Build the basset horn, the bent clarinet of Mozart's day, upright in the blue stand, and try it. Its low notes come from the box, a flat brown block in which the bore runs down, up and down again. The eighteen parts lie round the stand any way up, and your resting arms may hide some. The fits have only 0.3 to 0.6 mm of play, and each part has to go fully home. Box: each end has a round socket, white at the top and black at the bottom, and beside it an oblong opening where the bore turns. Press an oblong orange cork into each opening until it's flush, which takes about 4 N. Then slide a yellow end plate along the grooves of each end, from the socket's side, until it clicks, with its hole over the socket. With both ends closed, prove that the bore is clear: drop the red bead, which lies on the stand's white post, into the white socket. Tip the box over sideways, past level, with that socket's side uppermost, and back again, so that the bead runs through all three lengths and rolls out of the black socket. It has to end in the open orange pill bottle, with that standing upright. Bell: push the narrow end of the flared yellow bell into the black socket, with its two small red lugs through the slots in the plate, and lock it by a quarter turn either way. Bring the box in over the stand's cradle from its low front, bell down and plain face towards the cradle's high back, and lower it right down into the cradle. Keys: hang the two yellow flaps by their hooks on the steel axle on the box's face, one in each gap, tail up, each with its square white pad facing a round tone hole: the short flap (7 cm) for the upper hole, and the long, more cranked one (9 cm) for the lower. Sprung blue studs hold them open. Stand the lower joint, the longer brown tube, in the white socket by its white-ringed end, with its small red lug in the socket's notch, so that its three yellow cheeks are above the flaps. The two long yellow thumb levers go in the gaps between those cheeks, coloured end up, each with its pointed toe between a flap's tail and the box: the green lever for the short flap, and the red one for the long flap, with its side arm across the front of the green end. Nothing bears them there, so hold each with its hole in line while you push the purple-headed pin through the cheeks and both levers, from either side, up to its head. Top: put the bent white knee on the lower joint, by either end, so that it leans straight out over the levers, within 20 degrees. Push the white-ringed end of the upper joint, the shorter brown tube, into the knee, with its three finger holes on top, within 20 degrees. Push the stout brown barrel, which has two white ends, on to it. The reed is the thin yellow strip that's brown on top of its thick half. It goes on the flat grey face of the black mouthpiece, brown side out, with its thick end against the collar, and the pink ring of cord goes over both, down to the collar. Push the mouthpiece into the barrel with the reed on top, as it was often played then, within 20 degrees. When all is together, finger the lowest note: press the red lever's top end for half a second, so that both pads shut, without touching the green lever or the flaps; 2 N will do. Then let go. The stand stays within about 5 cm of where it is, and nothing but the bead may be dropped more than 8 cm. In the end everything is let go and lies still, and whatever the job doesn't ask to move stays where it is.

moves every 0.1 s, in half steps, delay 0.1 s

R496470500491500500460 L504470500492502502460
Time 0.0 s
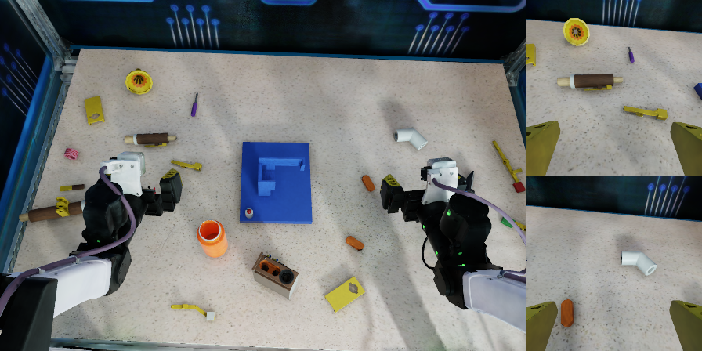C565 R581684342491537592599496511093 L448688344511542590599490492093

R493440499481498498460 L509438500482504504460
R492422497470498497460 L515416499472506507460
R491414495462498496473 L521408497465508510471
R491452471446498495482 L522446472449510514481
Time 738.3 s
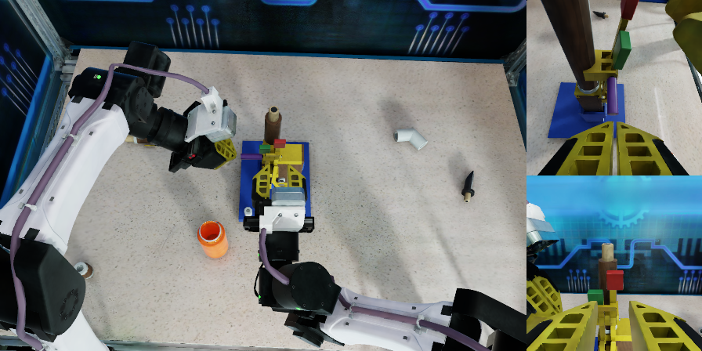C565 R512639323500484599600499500025 L493652333579561495499493400000

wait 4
L504504500
L509506500
L512504501
L513504500
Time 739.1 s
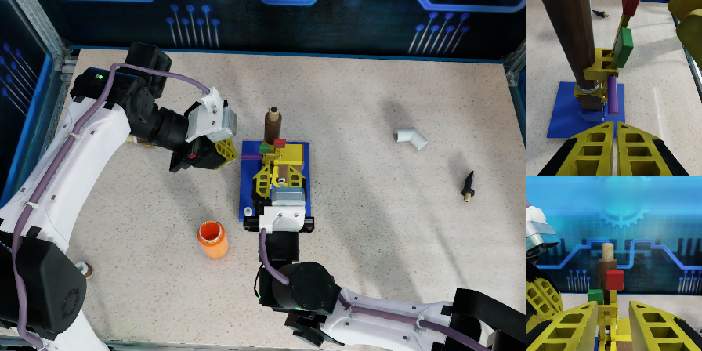C565 R512639323500484599600499500025 L493653333579561495499493400000

L513504500
L514504502
L514504502
L512504503
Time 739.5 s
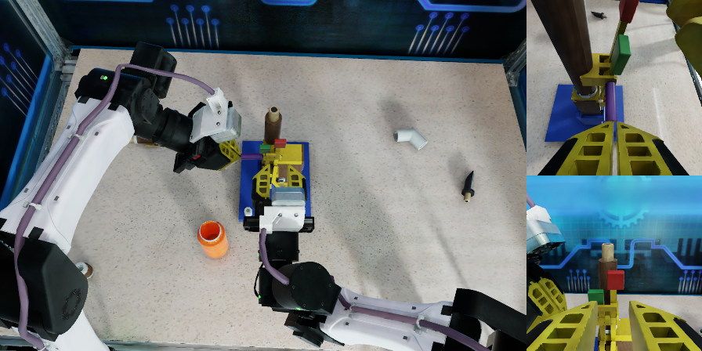C565 R512639323500484599600499500025 L495653332579561494498493400000

L510504502500500500500
L510504502
L510504502
L510504502
L508504503
L506504504
L506504504
L505504502
L505502502
L505502502
L505502502
L505502502
L505502502
L505502502
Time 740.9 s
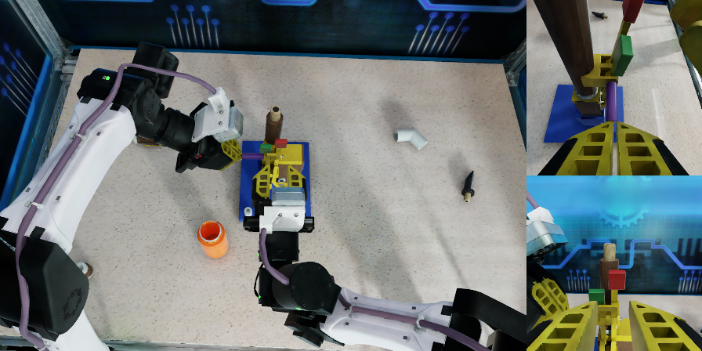C565 R512639323500484599600499500025 L496653333579561494499492400000

L504502500
L504502500
L504502500
L504502500
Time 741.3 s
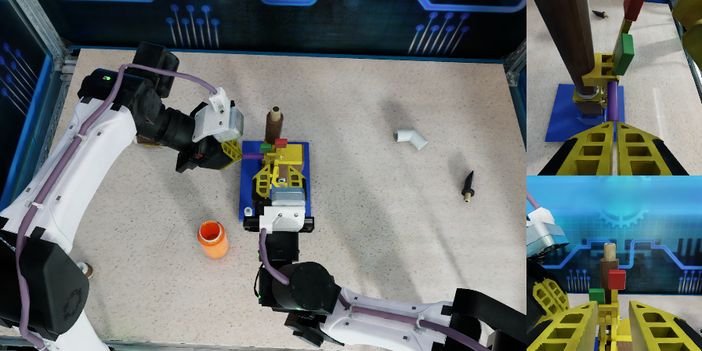C565 R512639323500484599600499500025 L496653333579562494499492400000

L504500498
L504502498
L504502498
R508474489497500493526 L502500499500500500540
R518448478496500487526 L499500498500502500540
R524432471495500485514 L499498498500502500526
R538414468495500480500 L465488497
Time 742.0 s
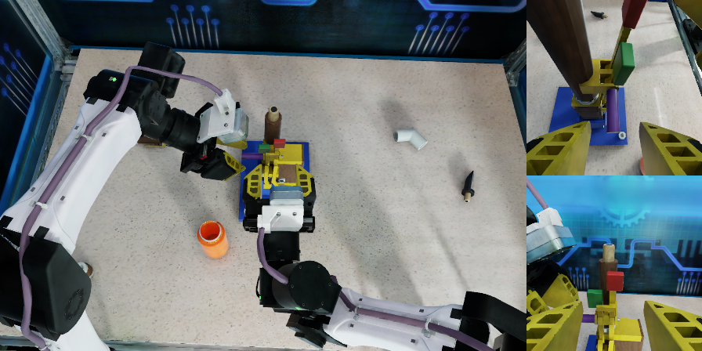C565 R512636322499485599600495501050 L498654333578562494497494400039

R548422475493502472500 L437476497497494504500
R552432479491504462500 L421464493497494504500
R549446487491504458500 L433444472495492509500
R547458497489504454500 L456428446493490512500
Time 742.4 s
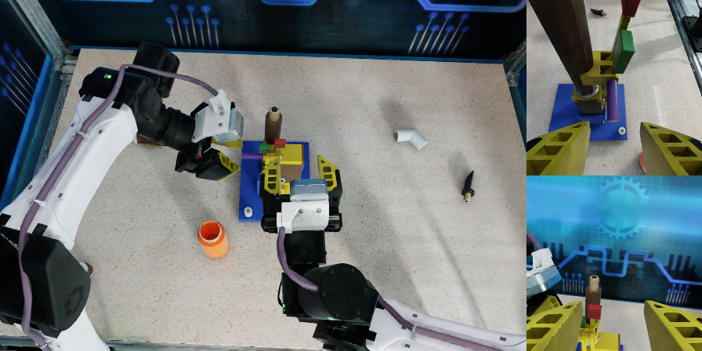C565 R519622318497486599599487501050 L494653333578563494497494400040

R546464502489504454500 L476418423491490518500
R533476504492502464500 L476424432494492516500
R531482509492500464500 L479416428498486519500
R534484515492498464500 L476420423495478522500
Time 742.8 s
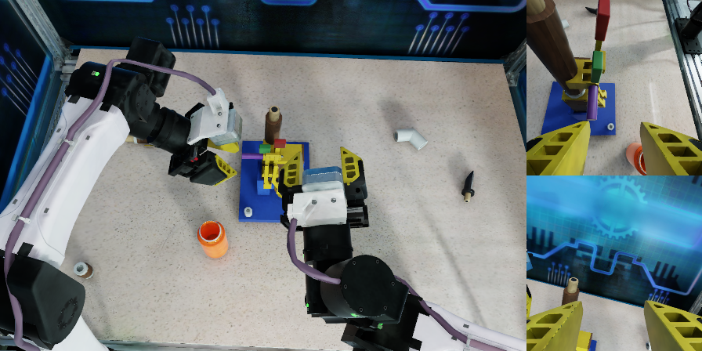C565 R525617317497491600595470500050 L494647327575566493498491400040

R537482518493496461500 L478424417492474526500
R548480526489496459500 L486424416495466527500
R551482531487494455500 L490432425497454530500
R553498541481494451500 L495444444498444528500
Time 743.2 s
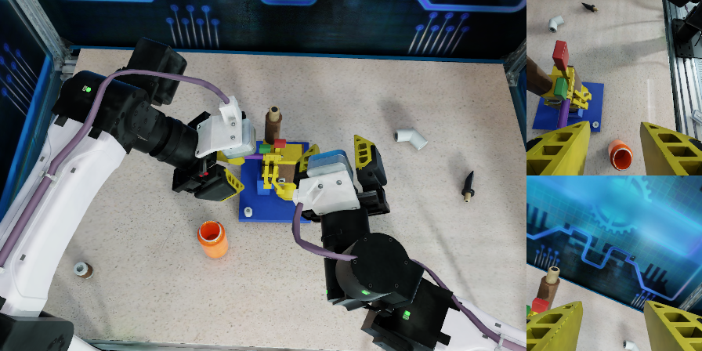C565 R531616322497497600588453502050 L498639317569572496506490401040

R555514545476492450500 L499452465500436522500
R553530546470490452500 L500460491504430513500
R551538546467488454500 L502462508508428507500
R535528527474488468500 L490468516510440502500
